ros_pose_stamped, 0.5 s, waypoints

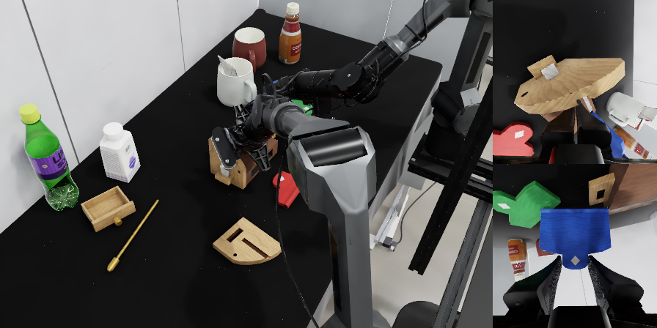R 358 -174 119, 84 -21 -49, 32 93 16, 43. L 371 -29 51, 45 -30 -84, 71 -46 54, 0. Camera -2 635 787, 33 -61 -72, -88 -48 0
right_pose: {position: {x: 0.3578, y: -0.1741, z: 0.1188}, orientation: {x: 0.181, y: 0.845, z: -0.015, w: 0.502}}
right_gripper: {position: 0.0434}
left_pose: {position: {x: 0.3713, y: -0.0295, z: 0.0508}, orientation: {x: 0.843, y: 0.458, z: 0.134, w: 0.248}}
left_gripper: {position: 0.0000}

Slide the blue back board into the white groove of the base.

right_pose: {position: {x: 0.3530, y: -0.1706, z: 0.1118}, orientation: {x: 0.180, y: 0.849, z: -0.011, w: 0.496}}
right_gripper: {position: 0.0000}
left_pose: {position: {x: 0.3662, y: -0.0264, z: 0.0373}, orientation: {x: 0.848, y: 0.459, z: 0.128, w: 0.231}}
